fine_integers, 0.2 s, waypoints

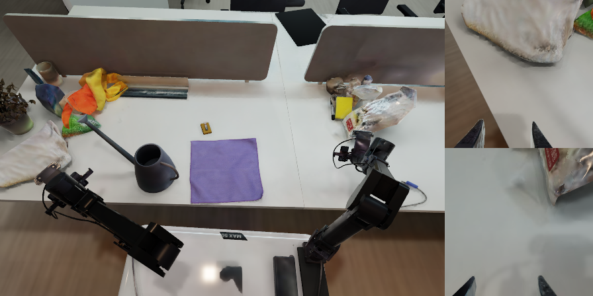R 381 -486 93, 71 -7 -70, -9 -100 0, 43. L 150 560 162, 43 74 -52, 86 -51 0, 34. Camera -151 32 926, 53 0 -85, 4 -100 2
38082,-48581,9295,28650,-1309,11921,4335,14970,56048,16212,-20627,-11804,-11659,3398

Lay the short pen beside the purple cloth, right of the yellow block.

38989,-52263,8793,28251,-2437,11905,4463,14967,56049,16213,-20616,-11823,-11648,3548
